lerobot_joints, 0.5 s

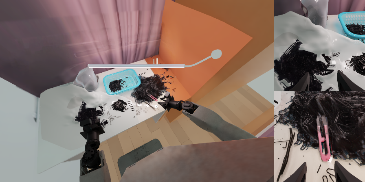R joints 36 -40 0 117 -26 -20 11, 397 -284 49, 73 39 -57, 47 -89 -1, 39. L joints -34 4 -3 -131 2 29 0, 422 193 161, 92 -8 -37, -8 -100 0, 38. Torso joints -298. Base. Head -26 58. Camera 179 27 743, 47 -22 -85, -42 -91 1
{"right_j1.pos": 36.0, "right_j2.pos": -39.8, "right_j3.pos": -0.4, "right_j4.pos": 116.9, "right_j5.pos": -26.2, "right_j6.pos": -20.2, "right_j7.pos": 11.2, "right_grip.pos": 43, "left_j1.pos": -33.8, "left_j2.pos": 4.4, "left_j3.pos": -2.9, "left_j4.pos": -131.1, "left_j5.pos": 2.0, "left_j6.pos": 29.0, "left_j7.pos": -0.3, "left_grip.pos": 43, "t1.pos": -297.9, "forward.pos": 0.0, "left.pos": 0.0, "turn_left.pos": 0.0, "pan.pos": -26.0, "tilt.pos": 57.7}

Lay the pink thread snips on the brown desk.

{"right_j1.pos": 33.3, "right_j2.pos": -41.4, "right_j3.pos": 0.3, "right_j4.pos": 114.8, "right_j5.pos": -26.2, "right_j6.pos": -19.6, "right_j7.pos": 14.1, "right_grip.pos": 43, "left_j1.pos": -33.8, "left_j2.pos": 4.4, "left_j3.pos": -2.9, "left_j4.pos": -131.1, "left_j5.pos": 2.0, "left_j6.pos": 29.0, "left_j7.pos": -0.3, "left_grip.pos": 44, "t1.pos": -297.9, "forward.pos": 0.0, "left.pos": 0.0, "turn_left.pos": 0.0, "pan.pos": -26.0, "tilt.pos": 57.7}
